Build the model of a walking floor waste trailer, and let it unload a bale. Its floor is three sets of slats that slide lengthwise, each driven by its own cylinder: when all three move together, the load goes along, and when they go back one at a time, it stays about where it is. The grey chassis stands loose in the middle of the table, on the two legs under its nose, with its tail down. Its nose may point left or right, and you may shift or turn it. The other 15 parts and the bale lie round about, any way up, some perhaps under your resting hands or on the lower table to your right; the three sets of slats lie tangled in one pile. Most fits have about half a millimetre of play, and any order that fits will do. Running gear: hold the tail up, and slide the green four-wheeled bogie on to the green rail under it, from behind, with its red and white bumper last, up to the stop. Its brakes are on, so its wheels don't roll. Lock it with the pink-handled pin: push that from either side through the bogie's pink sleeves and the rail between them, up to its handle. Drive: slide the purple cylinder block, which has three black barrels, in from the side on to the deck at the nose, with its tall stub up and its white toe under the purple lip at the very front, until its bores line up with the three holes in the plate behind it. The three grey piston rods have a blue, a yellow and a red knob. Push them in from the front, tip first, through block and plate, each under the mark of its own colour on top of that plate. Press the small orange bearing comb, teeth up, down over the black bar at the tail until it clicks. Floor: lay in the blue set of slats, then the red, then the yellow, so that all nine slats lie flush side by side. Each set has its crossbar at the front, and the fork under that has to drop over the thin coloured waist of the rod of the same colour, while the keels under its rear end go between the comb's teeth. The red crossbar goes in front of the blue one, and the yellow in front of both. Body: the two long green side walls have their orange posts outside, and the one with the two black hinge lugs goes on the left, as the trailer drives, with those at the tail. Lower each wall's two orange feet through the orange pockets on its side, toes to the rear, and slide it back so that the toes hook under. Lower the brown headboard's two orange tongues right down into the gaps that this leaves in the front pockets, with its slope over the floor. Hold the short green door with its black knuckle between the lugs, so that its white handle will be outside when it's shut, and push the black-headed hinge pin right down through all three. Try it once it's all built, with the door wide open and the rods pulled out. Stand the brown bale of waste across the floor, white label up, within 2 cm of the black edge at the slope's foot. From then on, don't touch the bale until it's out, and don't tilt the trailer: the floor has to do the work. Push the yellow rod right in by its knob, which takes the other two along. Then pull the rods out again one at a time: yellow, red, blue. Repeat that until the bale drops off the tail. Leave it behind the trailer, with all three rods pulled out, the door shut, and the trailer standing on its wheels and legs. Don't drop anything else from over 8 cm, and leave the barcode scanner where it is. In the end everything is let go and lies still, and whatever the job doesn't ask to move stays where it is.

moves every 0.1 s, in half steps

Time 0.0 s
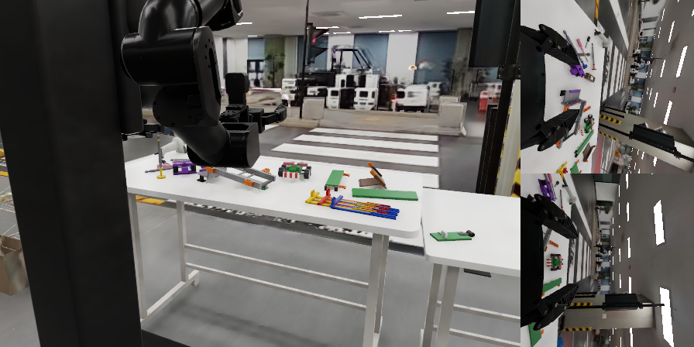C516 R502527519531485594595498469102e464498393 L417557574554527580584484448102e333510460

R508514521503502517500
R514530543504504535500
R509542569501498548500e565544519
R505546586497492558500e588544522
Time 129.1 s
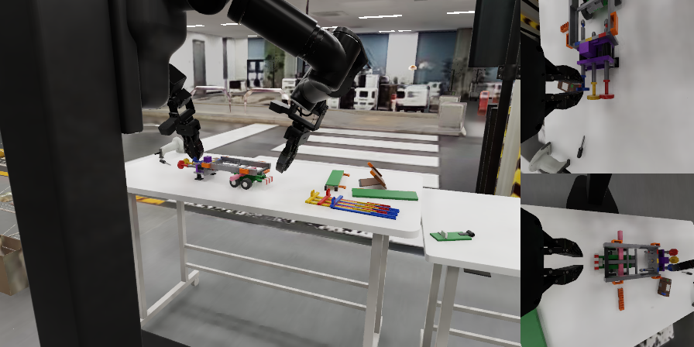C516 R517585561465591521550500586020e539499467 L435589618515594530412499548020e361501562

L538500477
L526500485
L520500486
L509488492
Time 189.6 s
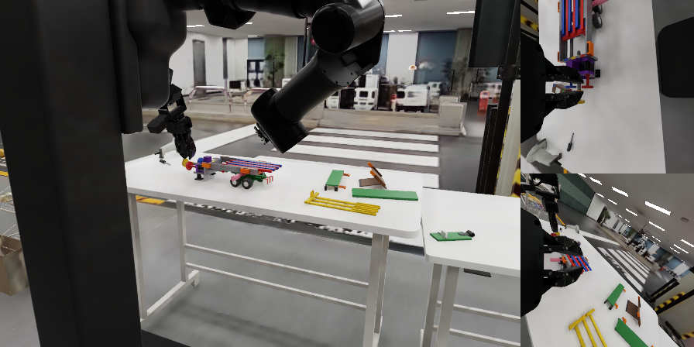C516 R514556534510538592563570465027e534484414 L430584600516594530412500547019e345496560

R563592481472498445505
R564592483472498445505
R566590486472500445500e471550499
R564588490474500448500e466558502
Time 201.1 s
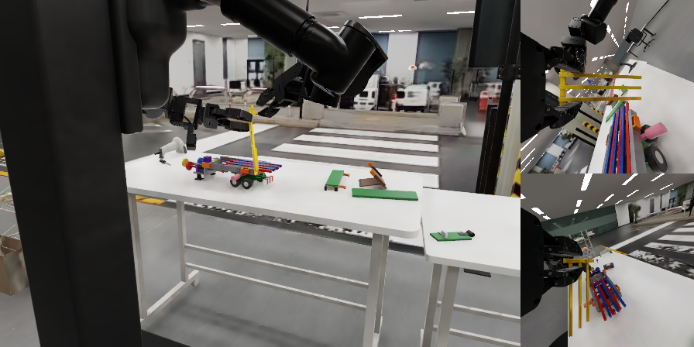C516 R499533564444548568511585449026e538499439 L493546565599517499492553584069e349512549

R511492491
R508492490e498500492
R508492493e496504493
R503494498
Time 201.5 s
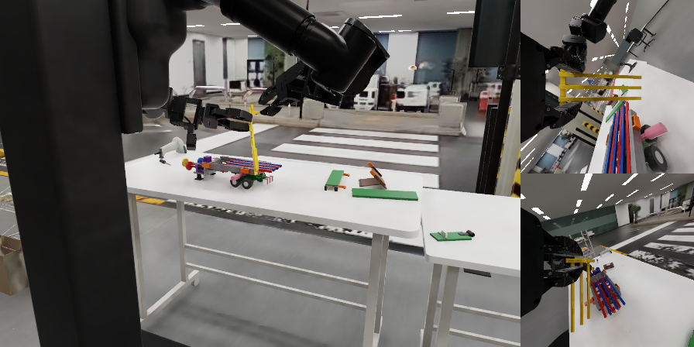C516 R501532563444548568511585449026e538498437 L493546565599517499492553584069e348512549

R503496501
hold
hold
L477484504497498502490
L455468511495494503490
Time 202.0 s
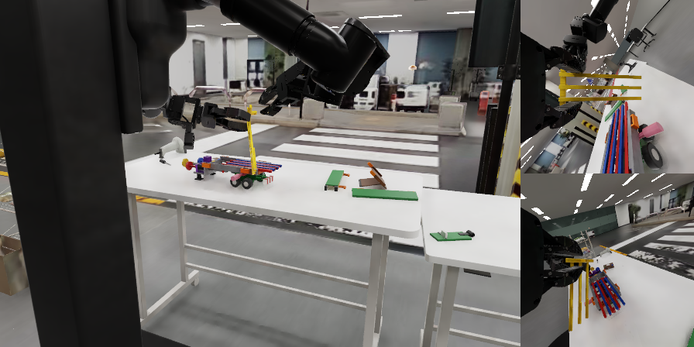C516 R501532563444548568511585449026e538498437 L490544566598519500490555583069e346510549

L452456522480480510490
L462458518464470514490
L472460515459466517490
L474468518457464518490
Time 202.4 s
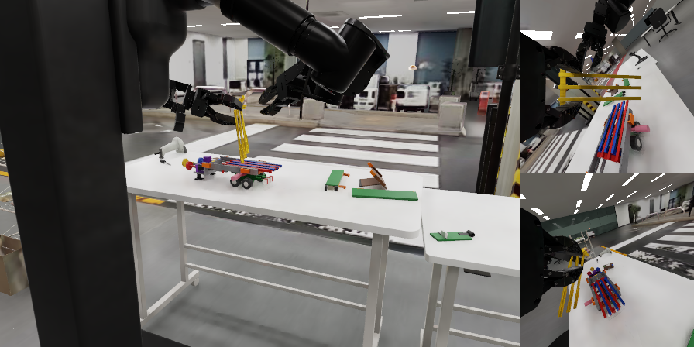C516 R501532563444548568511585449026e538498437 L481539571593533516464571561069e338506549

L476476519457464518490
L478484522459464517490
L483490522459464517490
L485494521457462518490
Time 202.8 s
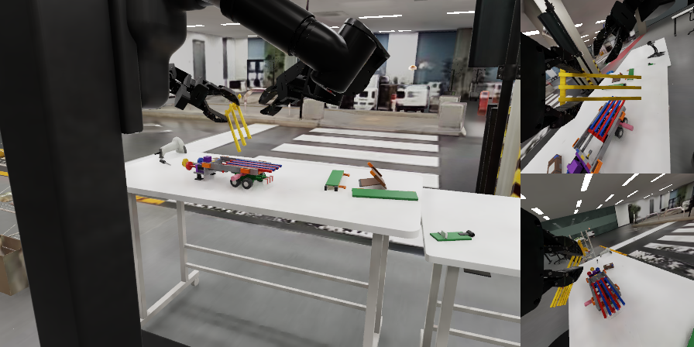C516 R501532563444548568510585449026e538498437 L476538577580554526440577524069e340508548

L486500523457462518490
L487506522457462518490e550534494
L487514524457462518490e557534494
L488520526457462518490
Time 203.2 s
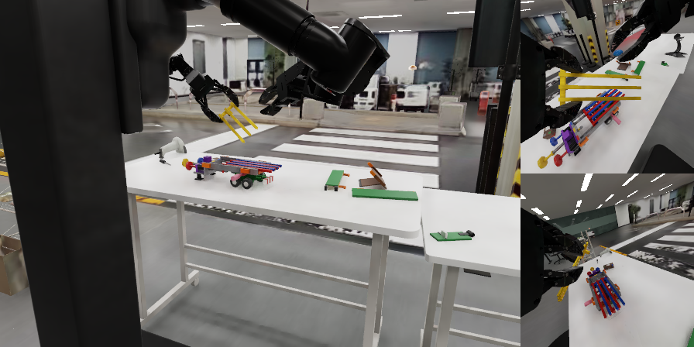C516 R501532563444548568510585449026e538498437 L472541581562574526428567482069e350513548

L484530528456460520490
L489532528457460518490
L487542529458460520490
L487548529457462521490
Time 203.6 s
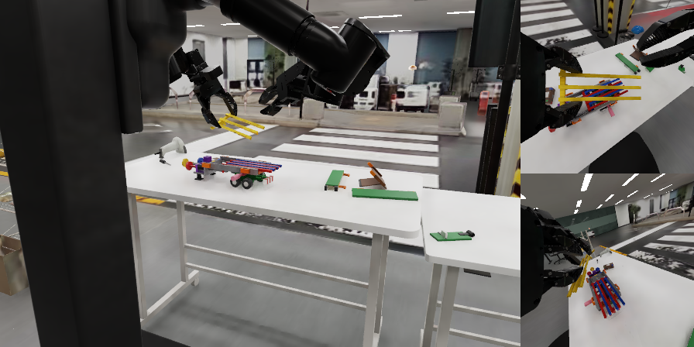C516 R501532563444548568510585449026e538498437 L469550585544589515430544443069e364516549

L486560527457460521490
L485568530457460521490
L484582524457462521490
L483588526461462521490e553478519
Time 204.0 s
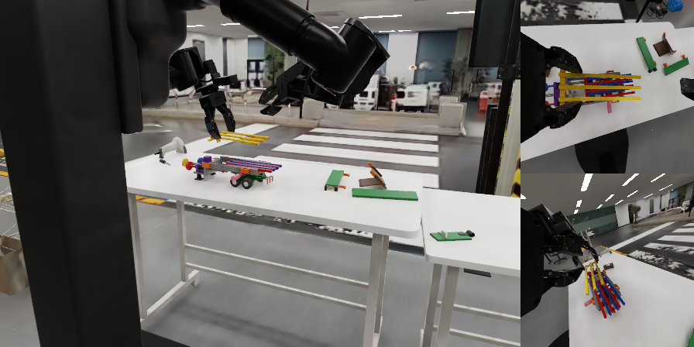C516 R501532563444548568510585449026e538498437 L466565589529596495446512417069e376515550

L486586520472472515490e536480518
L487578522484484512490
L492566510491492505490
L495554503
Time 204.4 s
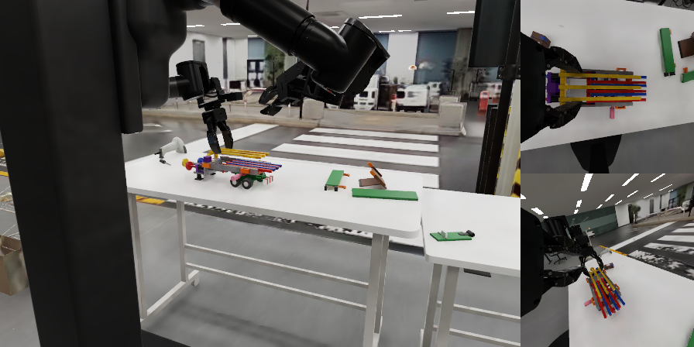C516 R501532563444548568510585449026e538498437 L464579593524596488455500411069e381513552

L496530500
L499512498e497494507
Le498492508
L498498504
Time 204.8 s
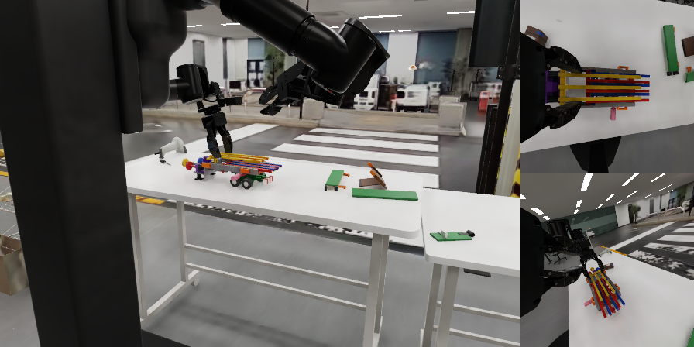C516 R501532563444548568510585449026e538498437 L464582592524596487455499411069e381513552

hold
hold
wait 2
L501506497
L501510495501502502490
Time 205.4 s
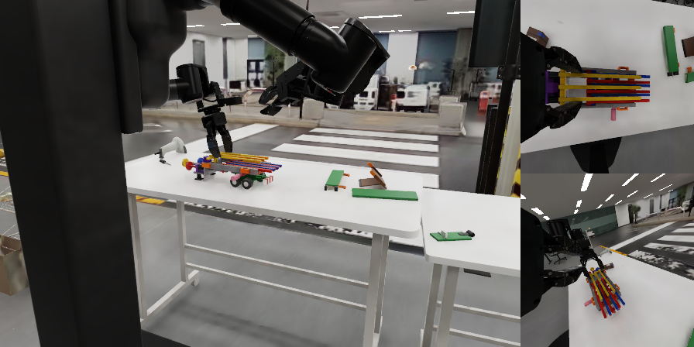C516 R501532563444548568510585449026e538498437 L464582592524596487455500411069e381513552

L501512495
L502512496
L500510500
L499510498e495494508
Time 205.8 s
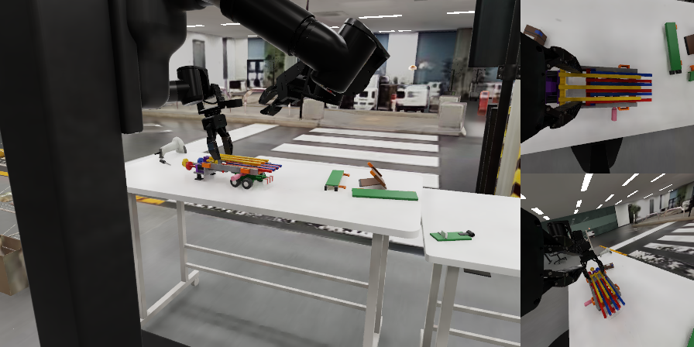C516 R501532563444548568510585449026e538498437 L464584592523596487454499411069e381514552

L502510499e495492508
L499510503
L498510501
L501510497
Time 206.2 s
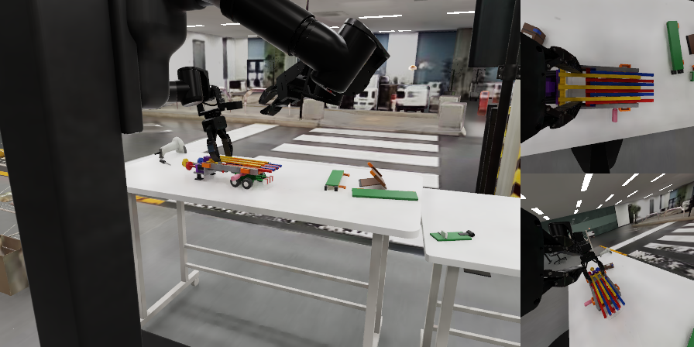C516 R501532563444548568510585449026e538498437 L464585592523597488454500411069e381513552

L501510497
L501512497
L501510497
L501508497e497494507
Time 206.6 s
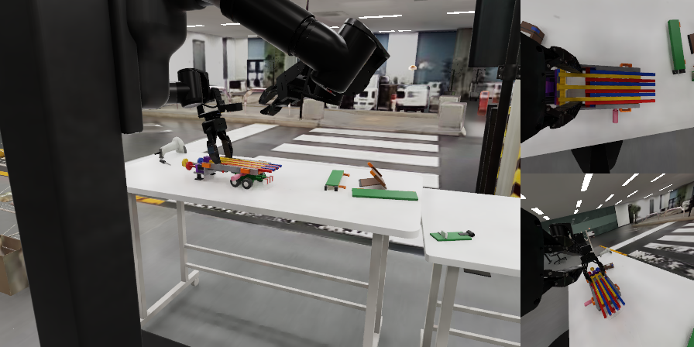C516 R501532563444548568510585449026e538498437 L464587592524596488454500411069e381513552

L501508497e496492509
L497508499
L497508499
L497510499
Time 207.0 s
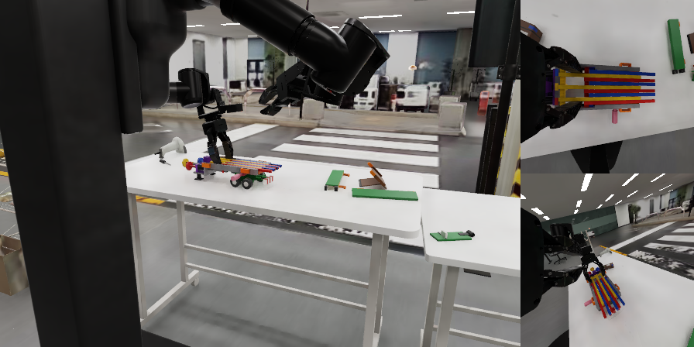C516 R501532563444548568510585449026e538498437 L465588592524596488454500411069e381512553

L497508499
L500500500
hold
hold
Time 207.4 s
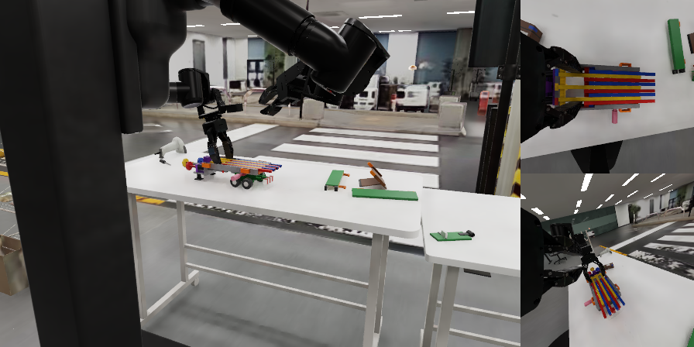C516 R501532563444548568510585449026e538498437 L465588592524596488454500411069e381512553

hold
hold
L500502500500500500514
L500502500500500500505
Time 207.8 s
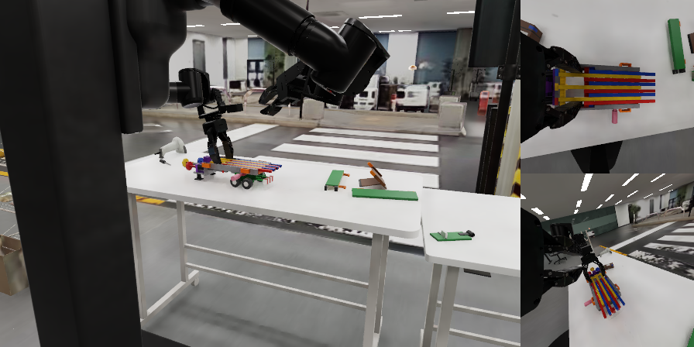C516 R501532563444548568510585449026e538498437 L465588592523596488454500411072e381512553

hold
hold
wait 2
R525510492502498492500 L497478502
R551520484502498485500 L491456505
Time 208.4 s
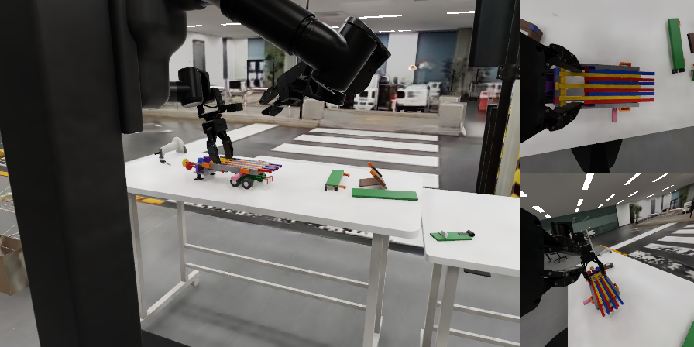C516 R503533562445549568514585450026e538497437 L464586591523596487454499411074e381512554

R579546488504500465500 L491440508
R586566493509498448500 L492438510
R588574499511496440510 L493446509
R585576502510496438510 L493454509
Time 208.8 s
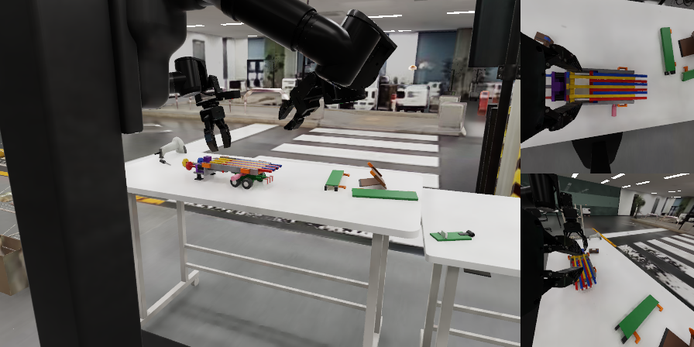C516 R521546561465562571546577456031e539495436 L462575592523596487454499411074e378509556

R582576505511496440518 L496474505
R579576507512496442514 L499488503
R576582506510496443519
R571584506510494443514 Le493490509
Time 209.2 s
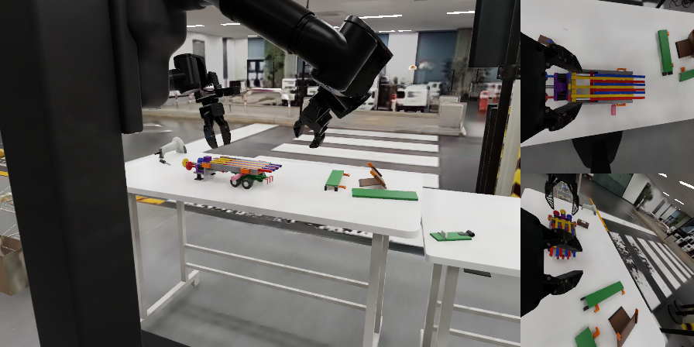C516 R539562563492565576577552463050e537498435 L462573593523596487454499411074e377508557

R571586509509496441517 Le493490509
R570588512507496442511 L498498504
R565586515509496445509
R566586517510496447505
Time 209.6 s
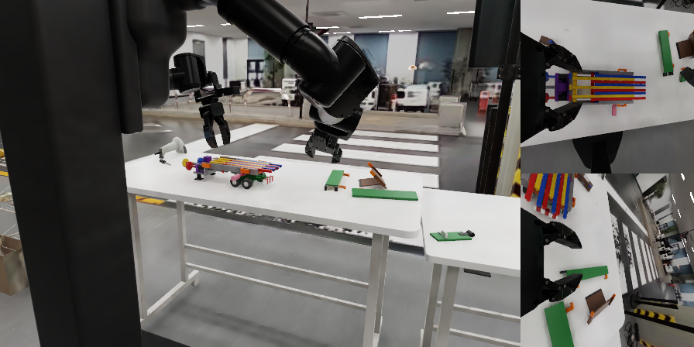C516 R556578566517557580593517468064e532506438 L462573593523596488454500411074e376508558

R552580518507496456500
R546572519504496465500
R537554522502498480500
R525548522499500494500
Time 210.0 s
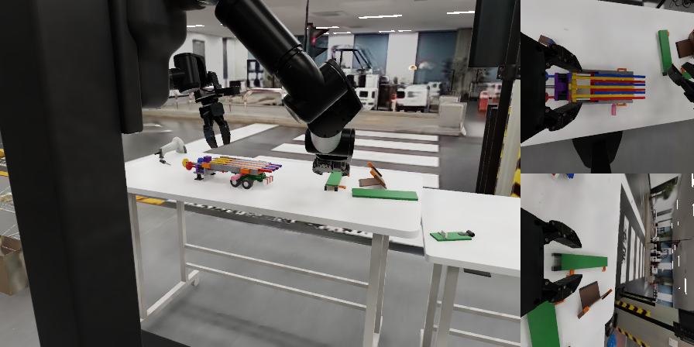C516 R564591570526550582596499470065e526515446 L462573593523596487454500411074e376507558

R515522517e484518528
R504506507e489510509
hold
hold
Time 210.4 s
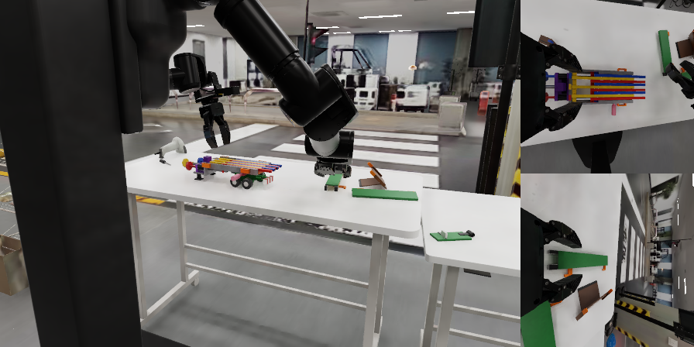C516 R565592572527550582595498470065e524517450 L462573593523596487454500411074e376507558

hold
hold
R499516510
R502530522
R506534529
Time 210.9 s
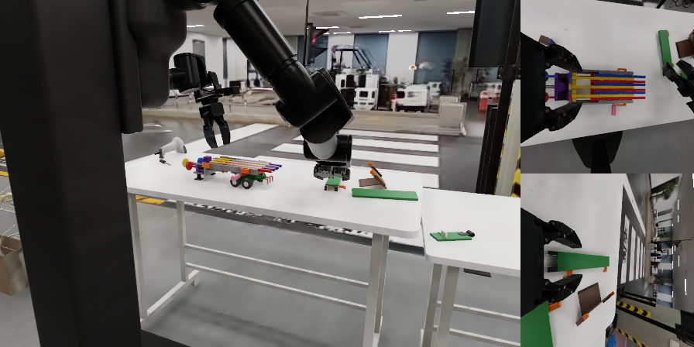C516 R565596575526550582596498471065e522519454 L462573593523596487454500411074e376507558

R511530531
R512520523
R508514516
R504506507500502500460
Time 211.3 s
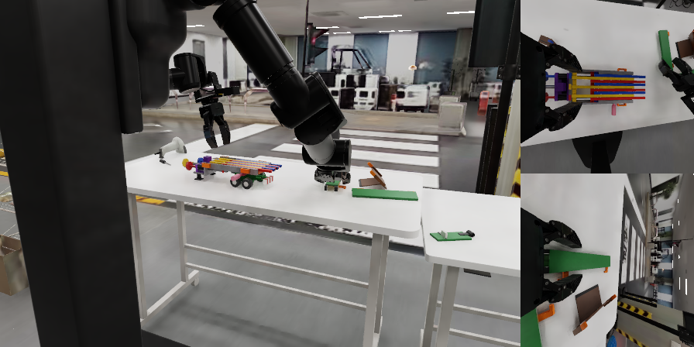C516 R567600579526550582595498470062e520520461 L462573593523596487454500411074e376507558

R501502502500502500460
R500500500500500500460
R500500500500500500460
R500500500500500500460
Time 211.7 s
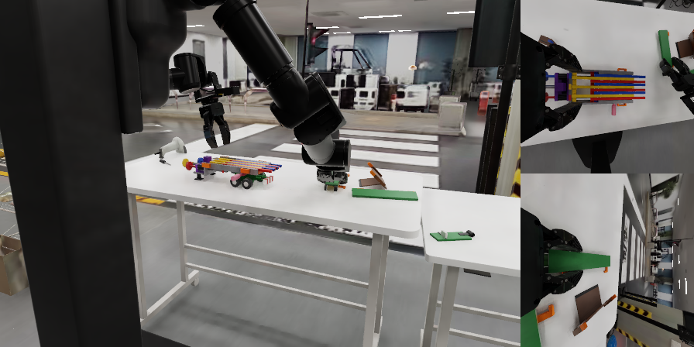C516 R567600579527550582595498470045e520520461 L462573593523596487454500411074e376507558

R500500500500500500460
R500494500
R500488500
R500470500
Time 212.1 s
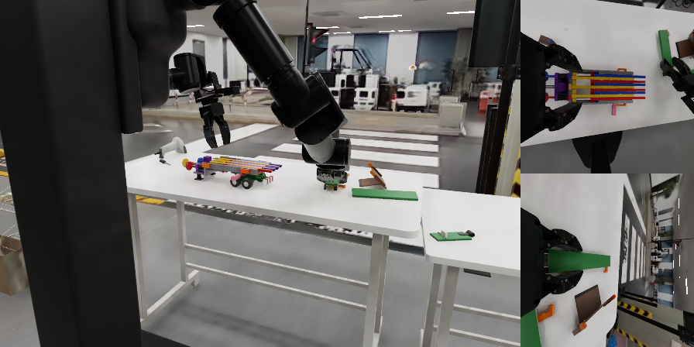C516 R566599579527551582595499470045e520520460 L462573593523596487454500411074e376507558

R503454501
R504444502
R502444503
R499466503
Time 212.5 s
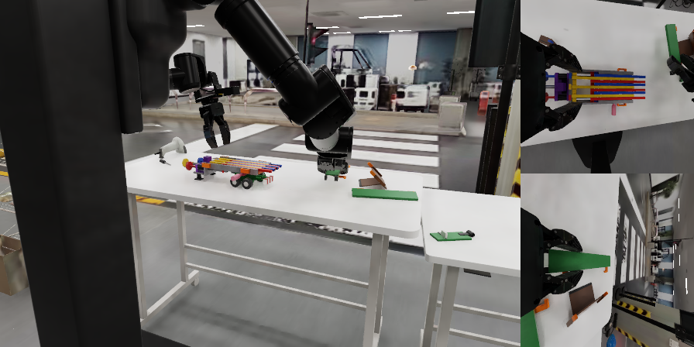C516 R567590579527551582595499470045e524517455 L462573593523596487454500411074e376507558

R501486502
hold
hold
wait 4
R482476501502494503490 L499470498
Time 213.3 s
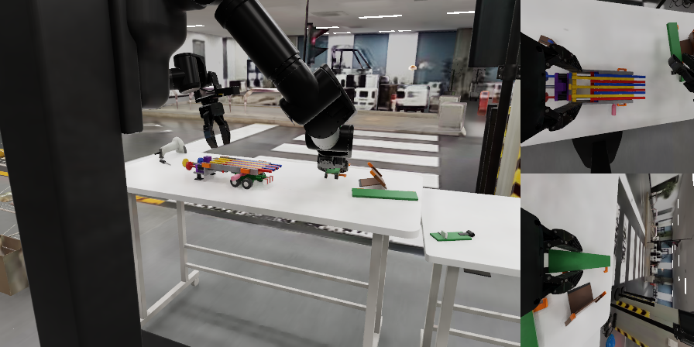C516 R566589579526551582596499471045e525516454 L462572593523596487454499411074e376507559

R461456500501488506490 L497440499
R428446504503470517490 L500406504511508496500
R402448507505454527490 L501390506521514492500
R395454500505446532490 L505382497531524486493
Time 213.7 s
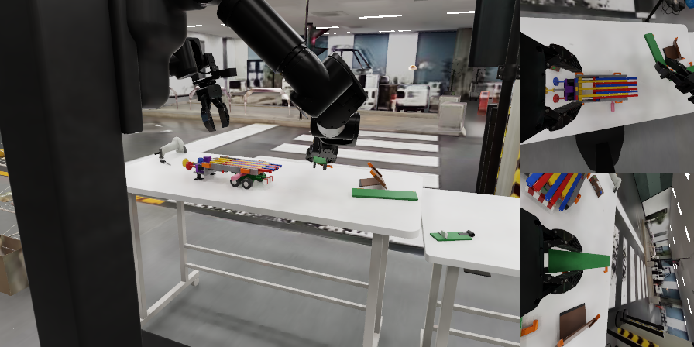C516 R550579579497550587599515495045e530511449 L461554593526596495449509415074e371502562

R393458496506446534490 L508380490536530483493e444458524
R392462490505448536490 L514390473542536480477e438464516
R391466486505448536490 L520394463546540475480
R394464479506448538490 L526428435545542473469
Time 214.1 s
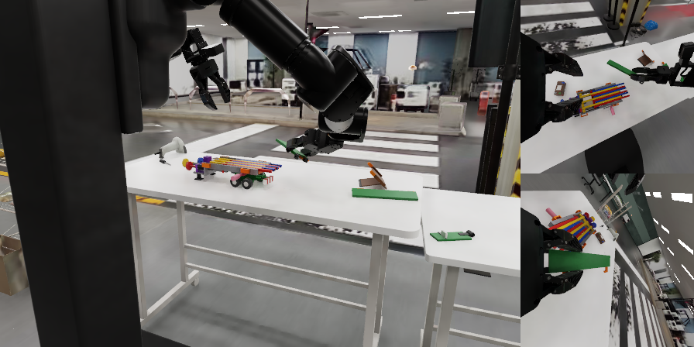C516 R527571576452539578586539534045e532509453 L464532589542589516435542437052e359497564

R395464477506450541490 L530452421543542470478
R400462473506452541490 L540500406536542471482
R402460472506454541490 L542532407532540472491
R416460473504464535490 L541564429519528481495
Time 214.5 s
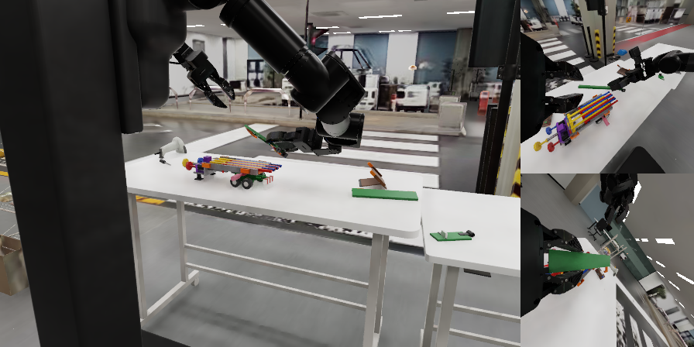C516 R506562570420516557555558560046e530511462 L473532573565572523434569471031e350501559

R429462475503472528490 L538572459509516492500
R447464481503484517490 L537564487503506498500
R454468490501494506490 L532552502
R474482492 L517528506
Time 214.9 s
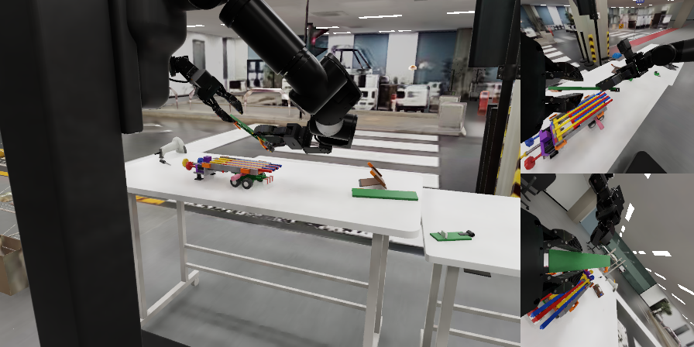C516 R496556567413507550543562566046e530512463 L480542571568570522435572476030e352506556

R490492495 L505512504
hold
hold
hold
L511516503
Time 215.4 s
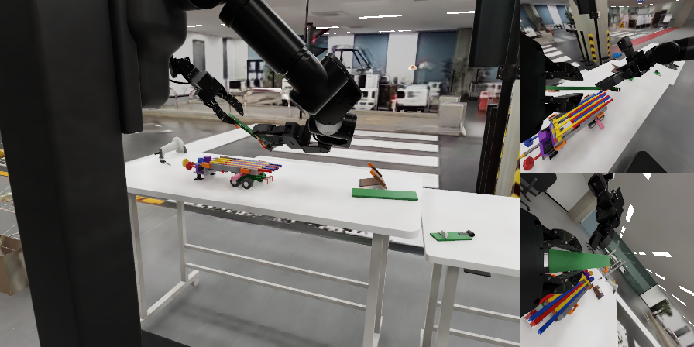C516 R495555567413507549542562566046e530512462 L481543571568570522434571476030e353506556

L517524506
L515528505
L512522504
L511518503
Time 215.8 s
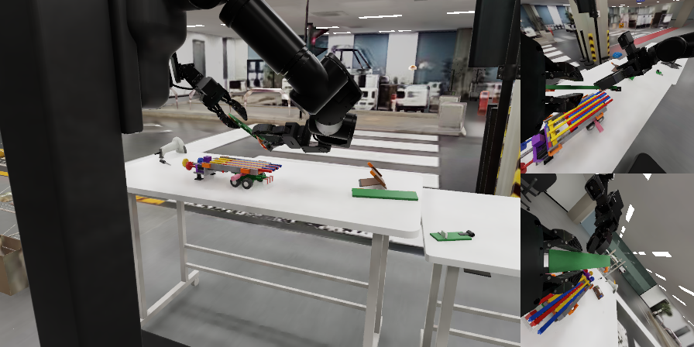C516 R495555567413507549542562566046e530512462 L484547572568570522434571476030e355508556

L511514503
L511512503
L508510502
L509508504
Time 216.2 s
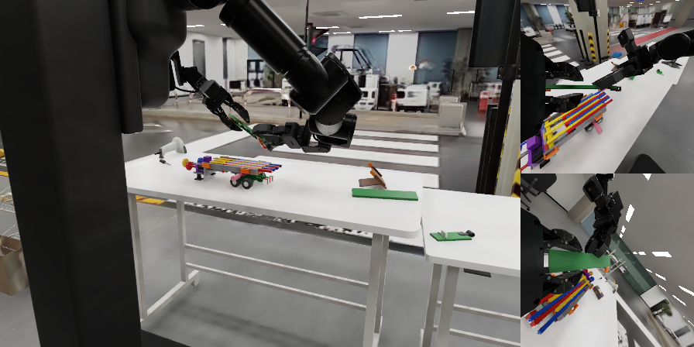C516 R495555567413507549542562566046e530512462 L485550573568570522434571475030e357508556

L509510504
L507506503
L501502502498500501470
L501500502498500501470
